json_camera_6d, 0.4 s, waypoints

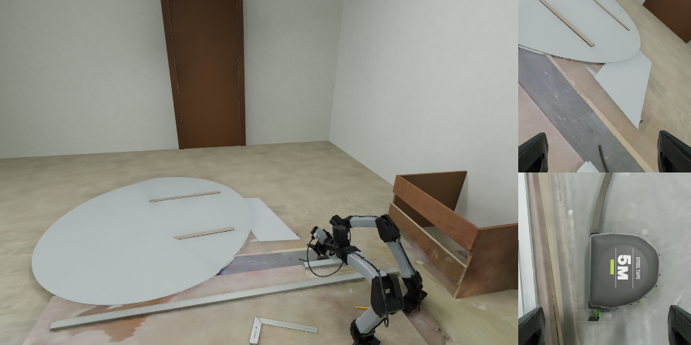R 448 497 1733, -47 83 30, -4 -36 93, 77. L 274 345 1389, -59 -3 81, 56 -73 39, 70. Camera 1242, 0 -92 -40
{"right": {"position": [0.448, 0.497, 1.733], "rotation": [-0.879, -0.430, -0.205, -0.041, -0.360, 0.932], "gripper": 0.077}, "left": {"position": [0.274, 0.345, 1.389], "rotation": [-0.575, -0.687, -0.445, 0.564, -0.727, 0.392], "gripper": 0.070}}

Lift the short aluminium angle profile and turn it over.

{"right": {"position": [0.540, 0.505, 1.670], "rotation": [-0.605, -0.695, -0.389, -0.150, -0.380, 0.913], "gripper": 0.078}, "left": {"position": [0.279, 0.315, 1.431], "rotation": [-0.669, -0.329, -0.666, 0.427, -0.904, 0.018], "gripper": 0.070}}
